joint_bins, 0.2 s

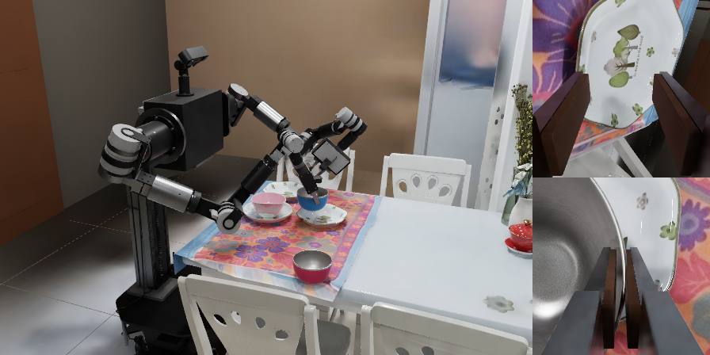R joints 153 -111 -109 -73 13 111 8, 535 -1 116, 34 28 -90, 50 -86 -8, 4. L joints -148 -96 131 -65 -78 136 9, 450 237 128, -67 -2 -74, -73 -19 66, 33. Camera 940 -1681 836, -32 88 -34, 94 34 0

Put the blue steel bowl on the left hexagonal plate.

128 128 128 128 128 128 128 0 127 119 120 130 143 127 98 114
